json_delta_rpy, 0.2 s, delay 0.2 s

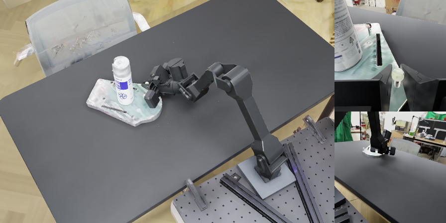R 524 183 35, 73 54 -42, 59 -80 0, 8. Camera -347 573 1261, 49 -27 -83, -49 -87 0

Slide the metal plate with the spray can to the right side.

{"arm": {"position": {"x": 2.7, "y": -9.0, "z": -0.1}, "rotation": {"roll": 0.0, "pitch": 0.1, "yaw": -0.9}, "grip": 0.00}}
